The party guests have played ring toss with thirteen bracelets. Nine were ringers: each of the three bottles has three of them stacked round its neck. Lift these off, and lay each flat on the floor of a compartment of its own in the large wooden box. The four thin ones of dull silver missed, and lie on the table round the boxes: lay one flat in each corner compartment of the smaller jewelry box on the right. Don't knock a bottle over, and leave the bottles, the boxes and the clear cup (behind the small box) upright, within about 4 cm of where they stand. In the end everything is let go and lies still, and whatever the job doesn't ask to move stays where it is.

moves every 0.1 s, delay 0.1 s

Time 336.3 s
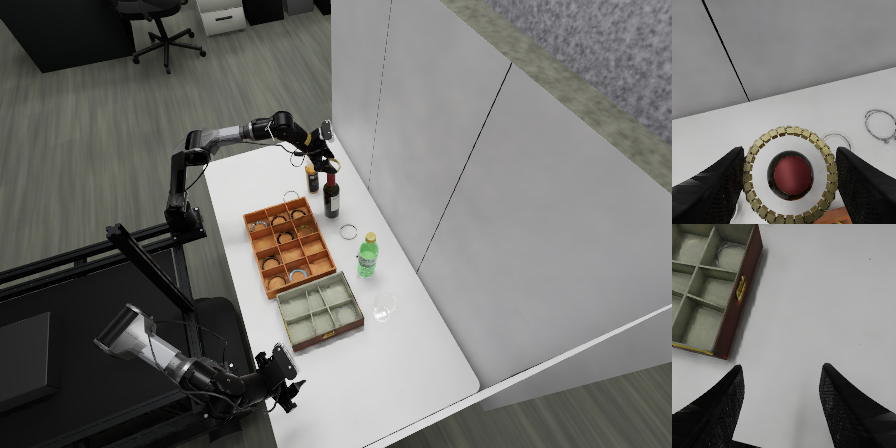C557 R481734294549579536558501419050 L504716450559580508512501401060

hold
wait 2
L488501494500502502500
L477501489500504504500
L467500482500506506500
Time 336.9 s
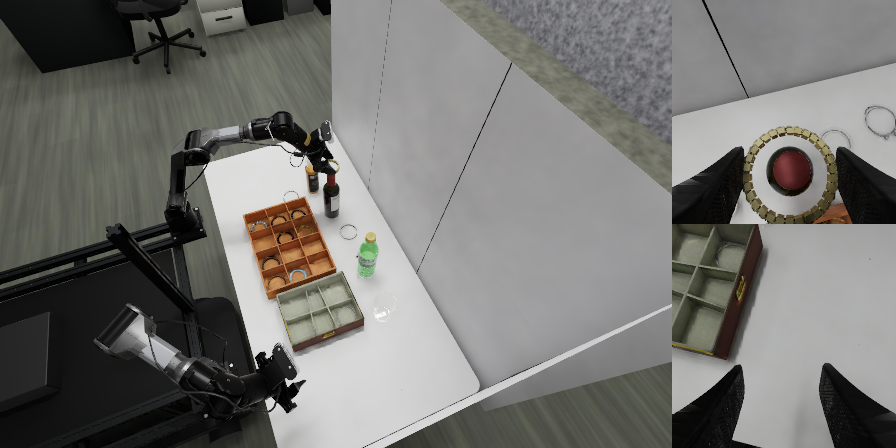C557 R481734294549579536558501419050 L502717450558581507511501401060

L462496477500507506500
L461496475501507506500
L463502473501507507500
L464507471501507508500
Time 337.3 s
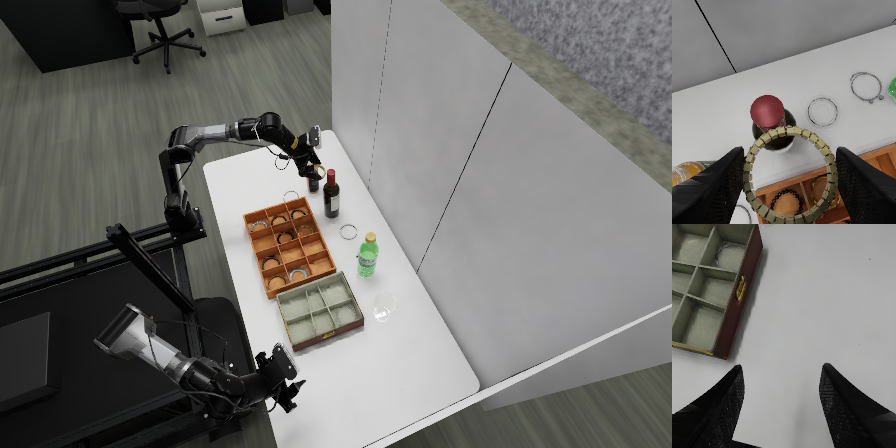C557 R481734294549579536558501419050 L491717443552585503504501400060

L465511472502507508500
L466517475502507508500
L467522479502507507500
L468525481502507507500
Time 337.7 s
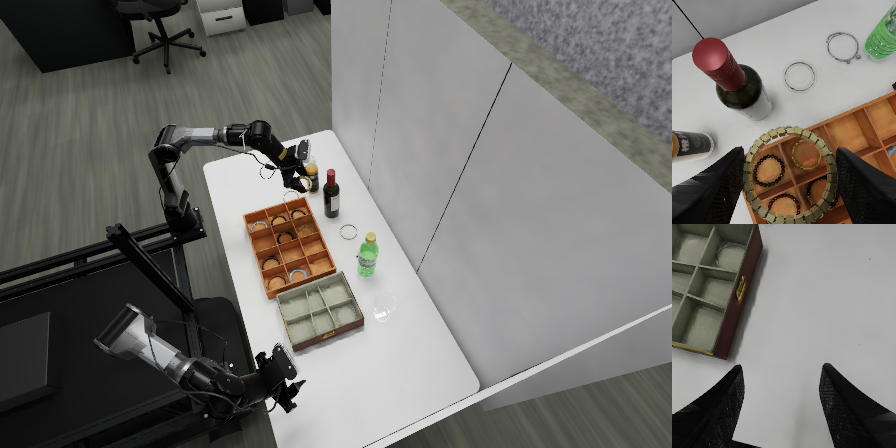C557 R481734294549579536558501419050 L480721433544590499496501400060

L480516488502505504500
L482517489502505503500
L480520488502506503500
L476526486502507504500
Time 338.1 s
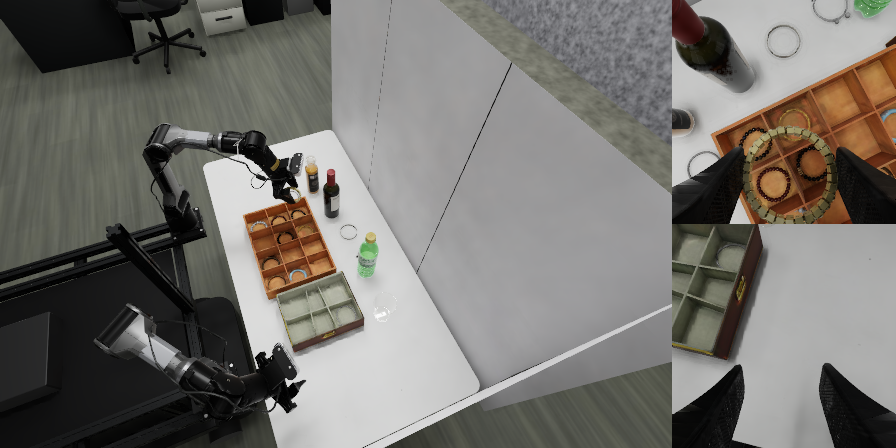C557 R481734294549579536558501419050 L471729428536593497490501401060

L483518490502505502500
L483519490502505502500
L481521488502506503500
L476527486502507505500
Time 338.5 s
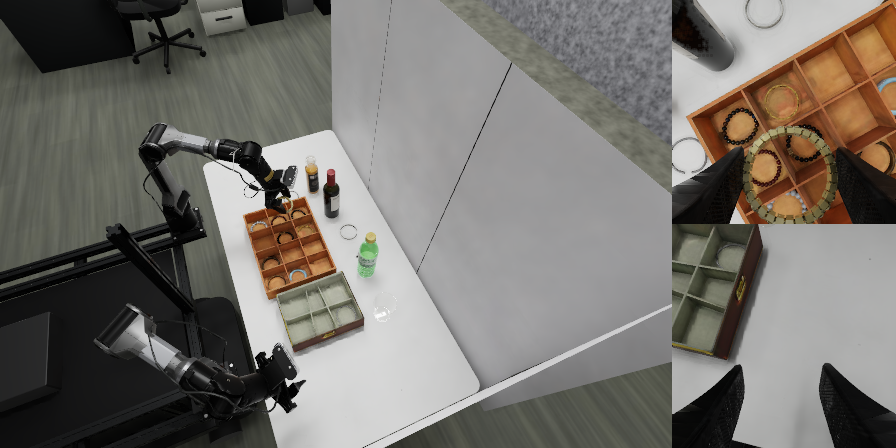C557 R481734294549579536558501419050 L464736424531595496484501401060

L483519490501505503500
L482519490501505503500
L480522488501506503500
L475527485502508504500
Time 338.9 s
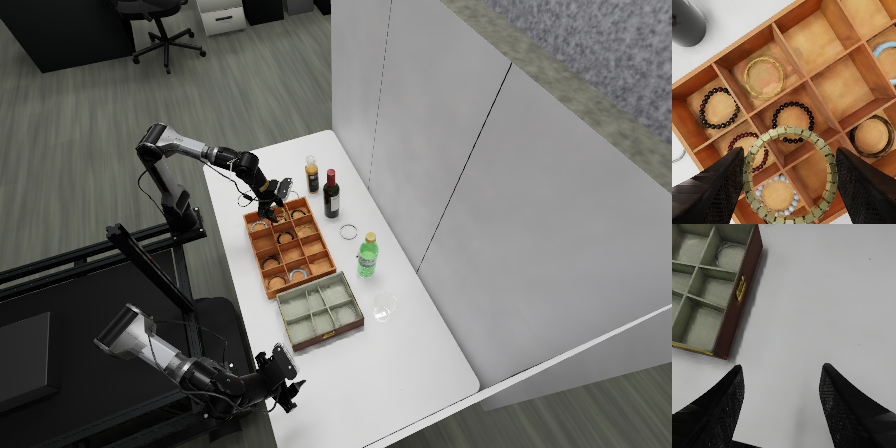C557 R481734294549579536558501419050 L457744420524597495478501402060

L483520489502506503500
L485517491501505502500
L486517491501504502500
L484519491501505503500
